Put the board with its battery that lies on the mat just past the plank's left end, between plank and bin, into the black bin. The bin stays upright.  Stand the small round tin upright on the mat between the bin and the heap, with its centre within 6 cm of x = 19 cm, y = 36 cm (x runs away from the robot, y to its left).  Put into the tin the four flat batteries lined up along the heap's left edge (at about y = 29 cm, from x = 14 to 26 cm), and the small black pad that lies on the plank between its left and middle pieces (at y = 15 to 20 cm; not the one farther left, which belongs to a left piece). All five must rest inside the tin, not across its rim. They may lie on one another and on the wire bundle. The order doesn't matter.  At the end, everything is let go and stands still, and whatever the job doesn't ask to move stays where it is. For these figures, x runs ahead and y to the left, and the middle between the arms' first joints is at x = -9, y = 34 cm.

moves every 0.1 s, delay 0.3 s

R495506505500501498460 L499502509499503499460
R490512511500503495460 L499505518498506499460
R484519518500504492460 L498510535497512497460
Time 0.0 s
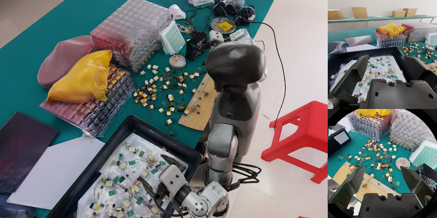C559 R541675417418557497498502600082e600672395 L491656293432526568571500571082e541676269

R481524521500505489472 L498514548495516496478
R479527523500506488484e485491520 L497517557494519495491
R479528524500506488495e483492520 L498520562493521495500
R479529521499506489500 L500521565492523494500
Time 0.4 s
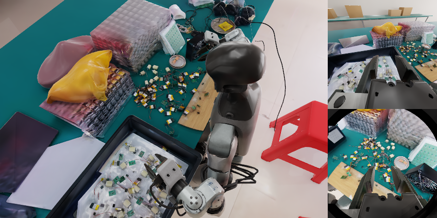C559 R537679421421562500502502600031e598672398 L490658300438528574577500564033e538677270

R479528522499506489500 L500521565492523495500
R480528523500506488500 L503523564491524495500
R481529523500505487500 L504525563490524495500
R482529519500504488500 L508527558486524496500e467481512
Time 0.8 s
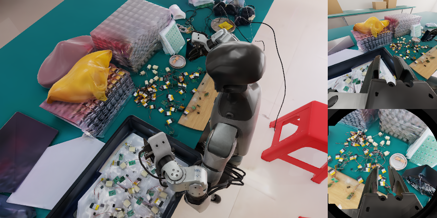C559 R529688430430572505509502600021e590670405 L488663321459536584590501544028e526676273

R483528516500503489500 L511529553484524496500e468476512
R484527512500502491500 L518530546483525497500
R484527510500501492500 L523530542483525498500
R486523507501500493500 L523531532481523501500
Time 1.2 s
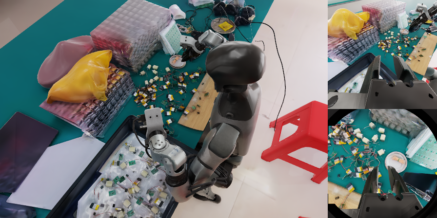C559 R522699436441581508515502599021e580669410 L490671343486549586599501516028e513673279

R487518505501500494500 L524531527481522502500
R492509503501500497500 L523531522481522504500
R494502502 L520530519482522505500e482481531
R495496502 L515529513484523508500e486480527
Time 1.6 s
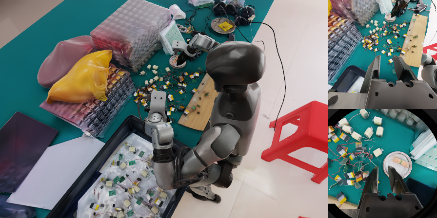C559 R517708439451587507517501598021e573669411 L499680357512566575599499484028e502665288

R495494502502499502500 L513529510485524508500
R494493502502499502500 L509528506487525509500
R494493502502499502500 L505526503488526511500
R495494502 L502526499490526512500
